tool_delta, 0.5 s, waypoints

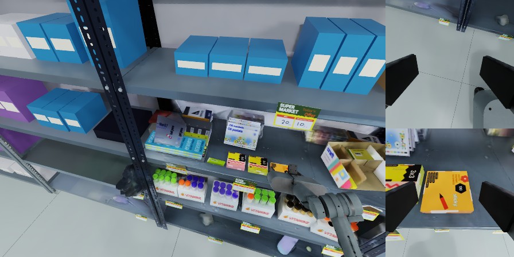R 353 636 433, 21 63 75, 96 -1 -26, 88. L -398 957 172, 1 90 43, 100 1 -4, 88. Base. Camera 680, -2 67 75, 100 2 0

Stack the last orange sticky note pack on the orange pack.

R501457407499490501501 L500500500500500500500 B500500499
